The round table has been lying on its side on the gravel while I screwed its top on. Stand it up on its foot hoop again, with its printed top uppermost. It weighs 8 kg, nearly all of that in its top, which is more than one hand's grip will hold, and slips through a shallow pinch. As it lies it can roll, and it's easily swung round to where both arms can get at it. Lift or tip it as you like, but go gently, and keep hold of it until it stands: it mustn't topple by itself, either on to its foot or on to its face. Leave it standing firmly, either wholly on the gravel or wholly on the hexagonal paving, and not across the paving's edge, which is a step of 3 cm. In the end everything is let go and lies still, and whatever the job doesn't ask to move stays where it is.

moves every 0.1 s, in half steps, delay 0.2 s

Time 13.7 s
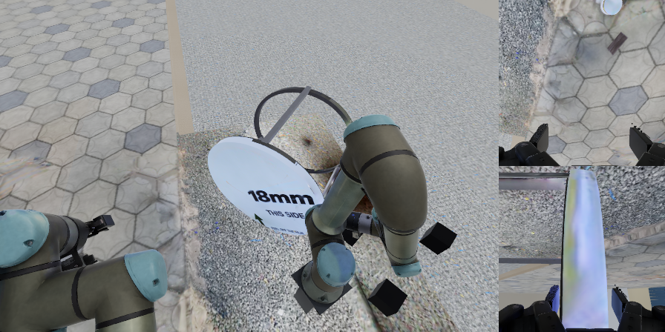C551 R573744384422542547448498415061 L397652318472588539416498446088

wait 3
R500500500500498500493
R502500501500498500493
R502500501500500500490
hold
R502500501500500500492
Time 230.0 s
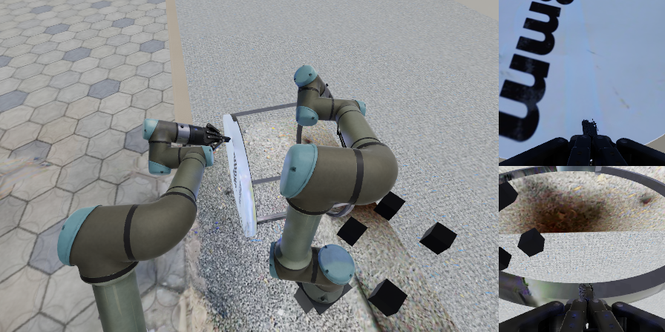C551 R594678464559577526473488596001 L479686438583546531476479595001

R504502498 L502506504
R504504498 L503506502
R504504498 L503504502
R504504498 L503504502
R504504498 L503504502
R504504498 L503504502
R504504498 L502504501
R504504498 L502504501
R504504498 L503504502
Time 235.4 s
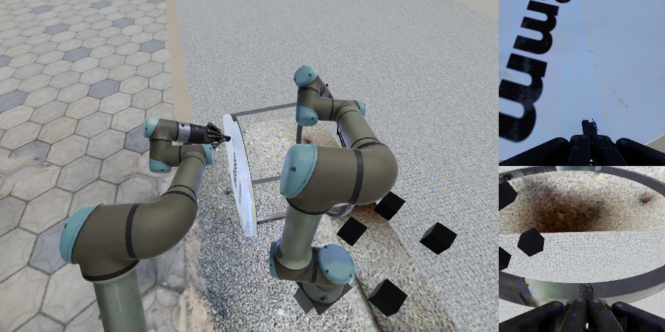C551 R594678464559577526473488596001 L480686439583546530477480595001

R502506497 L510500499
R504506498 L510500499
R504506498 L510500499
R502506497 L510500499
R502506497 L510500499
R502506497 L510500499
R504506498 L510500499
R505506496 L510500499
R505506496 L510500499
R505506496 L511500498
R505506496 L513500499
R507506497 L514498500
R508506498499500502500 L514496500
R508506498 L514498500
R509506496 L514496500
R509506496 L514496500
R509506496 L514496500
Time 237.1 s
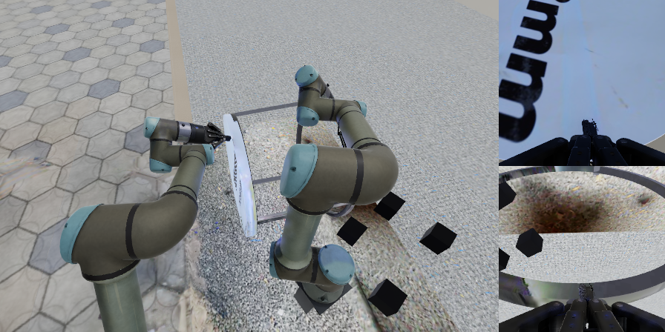C551 R595678465558577527473487595001 L480686439583546530477480595001

R507506497 L514498500
R507506497 L514498500
R507506497 L514498500
R507506497 L513498499
R507506497 L513498499
R507506497 L513498499
R507506497 L513498499
R507506497 L513498499
R505506496 L513498499
R505506496 L513500499
R507506497 L513498499
R507506497 L513498499
R508506498497502501500 L514496500
R508506498 L516494501
R510506499 L518494502
R511506498498502503500 L518494502
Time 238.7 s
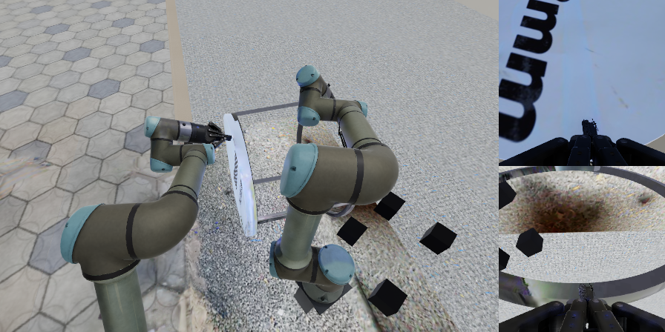C551 R596678465558577526473487596001 L481685439583546530477480595001

R512506500 L519492500
R513506499 L519492500
R510506499 L517494499
R511506498 L519492500
R510506499 L519492500
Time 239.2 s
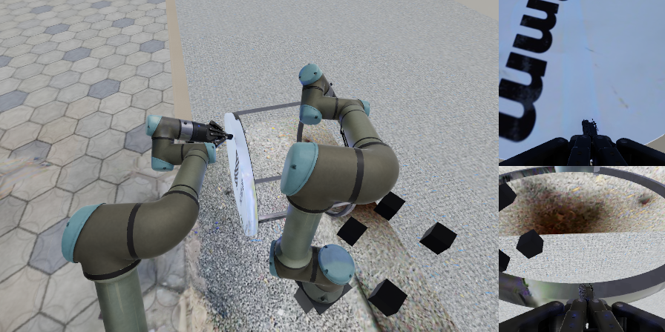C551 R597678465557578526474487596001 L483684439584546530477480595001

R513506499 L519492500
R508506498 L516494501
R508506498497500501500 L516494501
R508506498 L516494501
R508506498 L517494499
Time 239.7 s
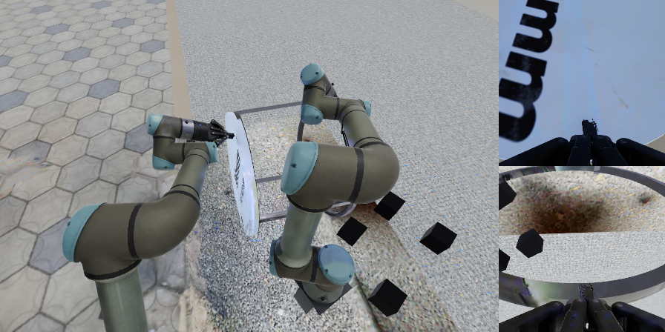C551 R598678465557578526474487596001 L484683440583546530477480595001

R508506498 L515494498
R507506500496500502500 L516494501
R509506501 L517494499
R510506499 L516494501
R500500500500500500500 L500500500500500500500
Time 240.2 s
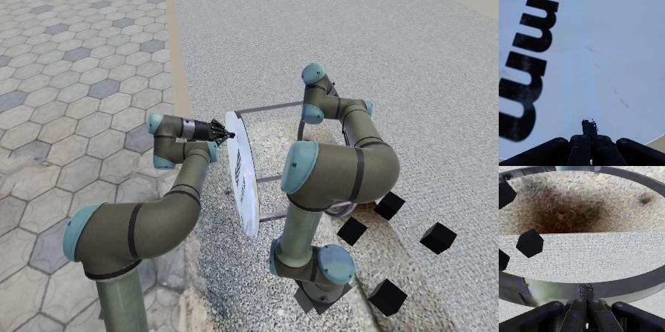C551 R599678465556579526473488596001 L484682440583546530477480595001

R500500500 L500500500
R495502497
hold
R492498497
hold
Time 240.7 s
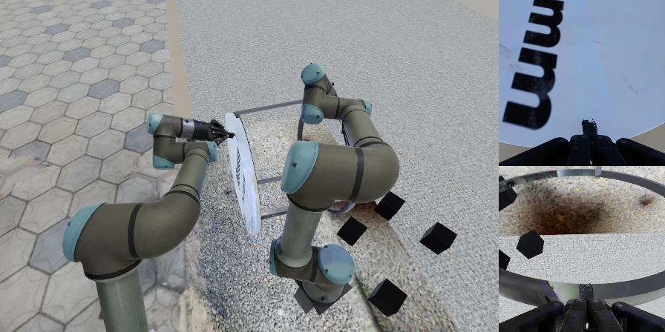C551 R598679465556579526473488596001 L484683440583546530477480595001

hold
hold
hold
hold
hold
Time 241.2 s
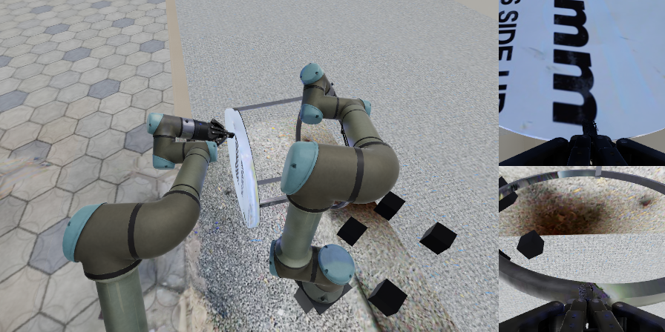C551 R598678465556579526473488596001 L484683440583546530477480595001

hold
hold
hold
hold
hold
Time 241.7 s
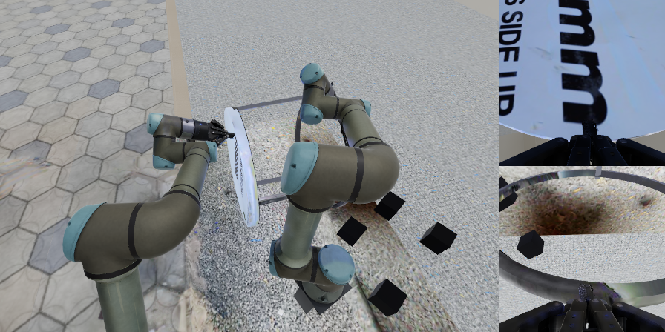C551 R598678465556579526473488596001 L484683440583546530477480595001

hold
hold
hold
hold
hold
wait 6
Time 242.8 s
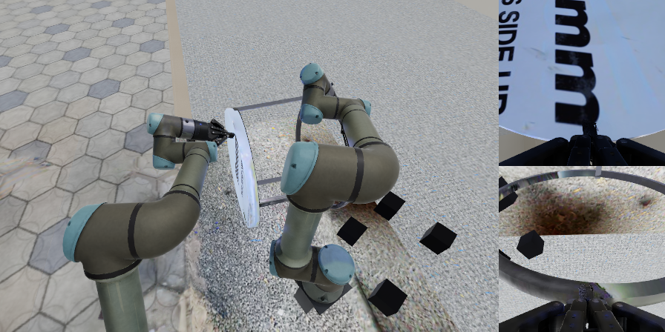C551 R598678465556579526473488596001 L484683440583546530477480595001

hold
hold
hold
hold
hold
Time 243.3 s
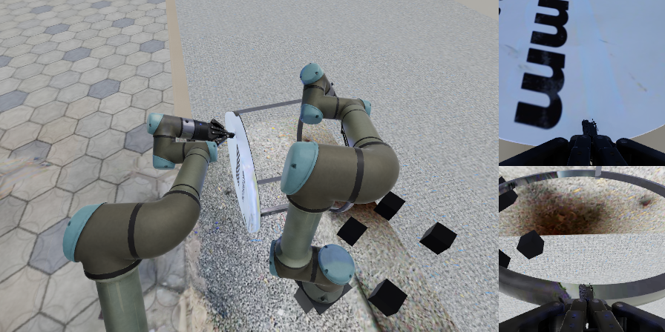C551 R598678465556579526473488596001 L484683440583546530477480595001

hold
hold
hold
hold
hold
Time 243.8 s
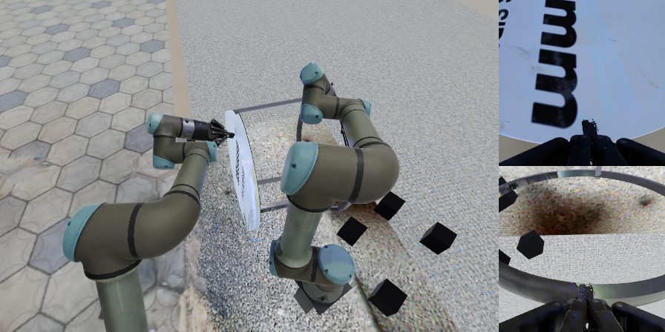C551 R598678465556579526473488596001 L484683440583546530476480595001

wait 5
R499500513498500499500 L498502499496496500500
R497500524495500497500 L498504496489492498500
R498500522 L498504496491492499500
R498502522494500498500 L499502494492492497500
R497502524494500498500 L499502494492492497500
R495502535492500497500 L500504493488490497500
R496502533492500497500 L499502494488490497500
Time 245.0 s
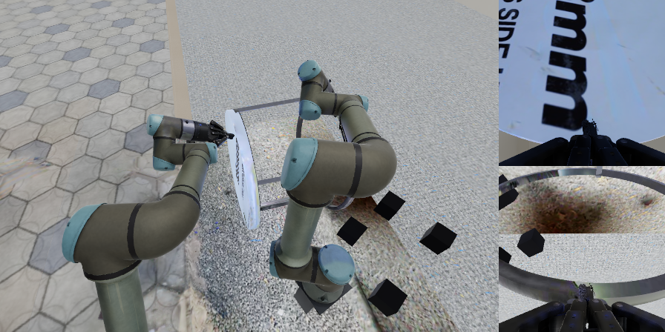C551 R597678471558579522473492596001 L483684439582547532470488595001

R496502533492500497500 L499502494489490498500
R496502528495500497500 L499502494489490498500
R496502526495500497500 L499502494489490498500
R497502524495500497500 L499502494490492496500
R497502524494500498500 L499502494492492497500
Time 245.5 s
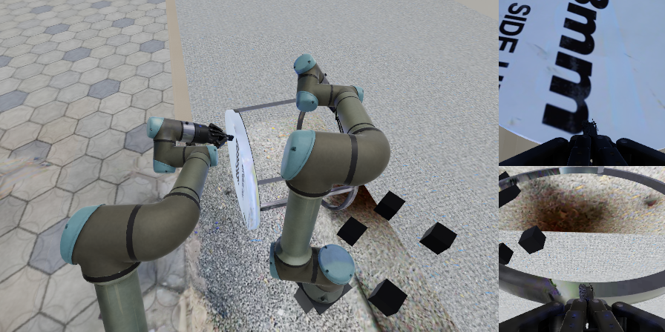C551 R596678476559578519473497596001 L483685439580549534463496593001

R498504522 L499500494494494498500
R498502518496500500500 L499500494494494498500
R498504515 L500500496494496498500
R498502515495500497500 L500500496496496500500
R500504512
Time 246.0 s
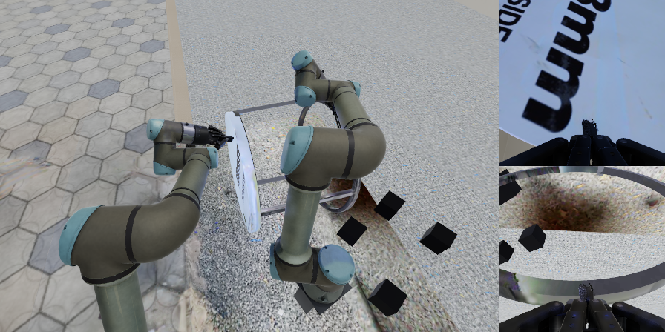C551 R595677481560578516473501596001 L482686438580549535458502591001

R500502512 L500498496497496501500
R499504509 L499498497496496500500
R498502511497500501500 L499498497496496500500
R498504511 L501498498
R499502509496500500500 L501498498498498499500
